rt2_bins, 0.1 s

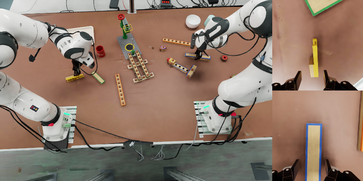R 444 -497 18, -1 2 -100, 96 -28 -2, 58. L 314 431 80, -13 48 -87, -96 -26 0, 50. Camera -257 11 1030, 39 -1 -92, -5 -100 -1

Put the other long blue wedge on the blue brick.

0 128 128 128 128 128 128 91 128 128 128 128 128 128 114
